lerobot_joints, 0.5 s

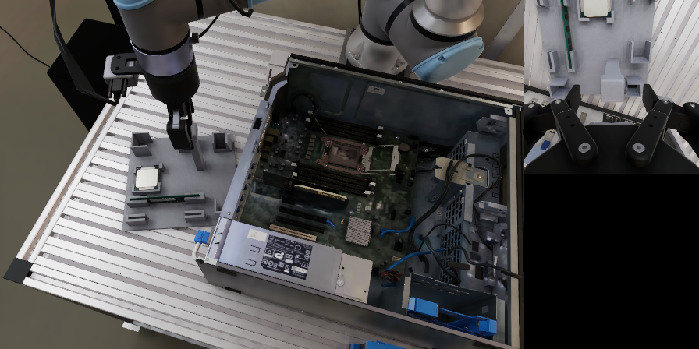R joints 35 -85 114 -119 -90 -163, 389 -319 147, 0 0 -100, -95 -31 0, 74. Camera 727 -98 715, -44 -11 -89, -25 97 0
{"j1.pos": 35.3, "j2.pos": -84.8, "j3.pos": 113.7, "j4.pos": -119.4, "j5.pos": -90.1, "j6.pos": -163.3, "grip.pos": 84}

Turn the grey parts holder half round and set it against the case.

{"j1.pos": 35.3, "j2.pos": -82.8, "j3.pos": 115.9, "j4.pos": -123.6, "j5.pos": -90.1, "j6.pos": -163.3, "grip.pos": 21}
